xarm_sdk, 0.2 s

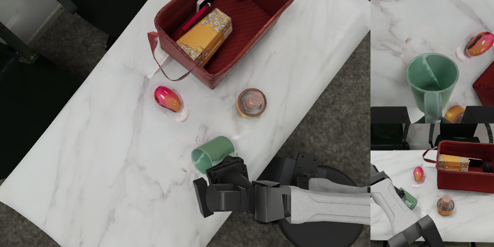R 266 3 140, 43 -22 -88, 47 -77 42, 19. Camera 391 17 944, 3 -10 -99, -95 -31 0
arm.set_servo_cartesian([266.0, 2.7, 139.6, 154.3, -12.9, 37.7])
arm.set_gripper_position(214)

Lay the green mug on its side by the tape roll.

arm.set_servo_cartesian([279.0, -14.4, 148.9, 156.2, -4.5, 42.9])
arm.set_gripper_position(0)
